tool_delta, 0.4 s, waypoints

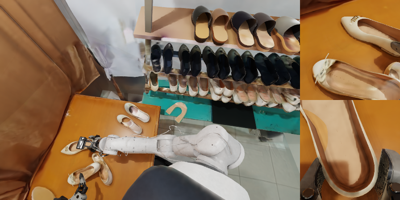R -406 904 91, -80 59 10, 13 0 99, 59. L -398 743 -122, -72 24 65, 66 -2 75, 120. Camera 953, 0 91 42, 100 0 0

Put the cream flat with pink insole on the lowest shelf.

R500502500500500499461
